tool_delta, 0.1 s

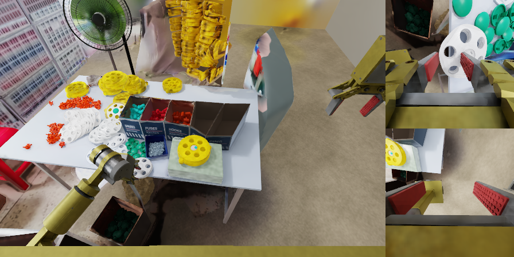R 424 354 366, -1 100 -1, 100 1 -4, 83. L -262 800 413, 4 95 31, 10 -31 95, 42. Base. Camera 831, 0 75 66, 100 -1 0

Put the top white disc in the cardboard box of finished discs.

L500499489500500500487 B500500500
